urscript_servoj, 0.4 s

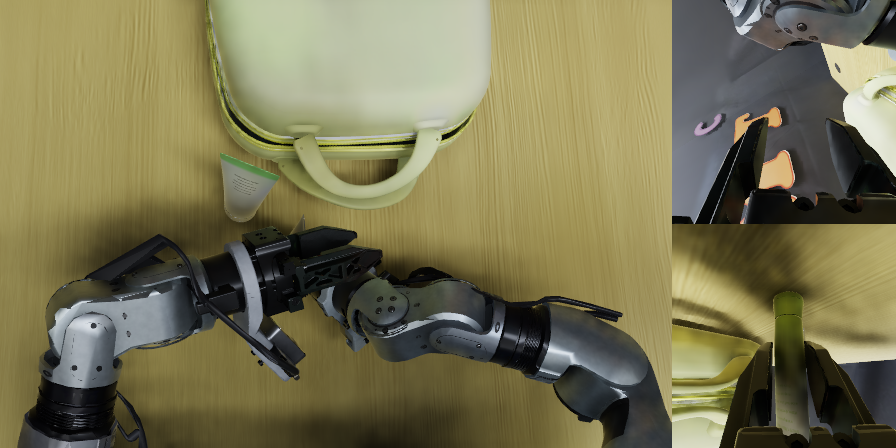R joints -77 -17 69 8 -90 -35 46, 308 89 49, 53 40 -75, -62 78 -2, 22. L joints -38 56 3 -2 53 -69 -1, 276 65 229, 32 -94 -11, 47 26 -85, 45. Camera 148 200 841, 23 -18 -96, -1 -98 19
servoj([-1.3515, -0.3047, 1.1969, 0.1441, -1.5630, -0.6042, 0.8031]) # right
rq_move(186) # right
servoj([-0.6624, 0.9831, 0.0574, -0.0388, 0.9316, -1.2038, -0.0176]) # left
rq_move(114) # left

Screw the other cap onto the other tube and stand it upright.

servoj([-1.3425, -0.3106, 1.1966, 0.1361, -1.5671, -0.5956, 0.7997]) # right
rq_move(92) # right
rq_move(110) # left
